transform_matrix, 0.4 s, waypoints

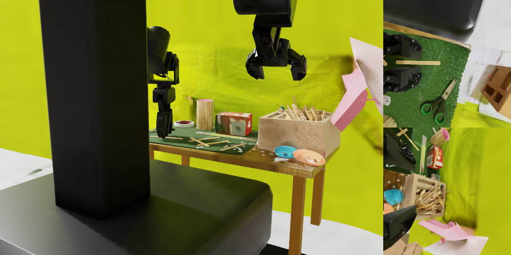R 268 -229 218, 80 12 -58, 14 -99 -1, 82. L 251 167 16, 1 1 -100, 97 26 1, 19. Camera -768 -576 310, 83 52 -21, 53 -85 0
right matrix: 0.580 0.138 0.803 0.268 0.073 -0.990 0.117 -0.229 0.812 -0.010 -0.584 0.218; gripper: 0.082
left matrix: -0.259 0.966 0.007 0.251 0.966 0.259 0.007 0.167 0.005 0.009 -1.000 0.016; gripper: 0.019

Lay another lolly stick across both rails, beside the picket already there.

left matrix: -0.257 0.966 0.006 0.252 0.966 0.257 0.004 0.164 0.002 0.007 -1.000 0.014
